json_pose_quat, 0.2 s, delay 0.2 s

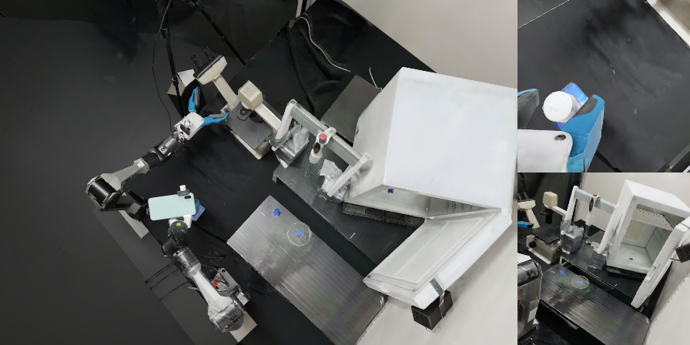R 124 388 30, 40 44 -80, 76 -64 3, 70. Camera 198 68 1409, 15 15 -98, 71 -71 0
{"arm": {"position": [0.124, 0.388, 0.030], "rotation": [0.119, -0.859, -0.405, -0.291], "gripper": 0.070}}

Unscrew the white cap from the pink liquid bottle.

{"arm": {"position": [0.118, 0.392, 0.029], "rotation": [0.127, -0.859, -0.406, -0.286]}}
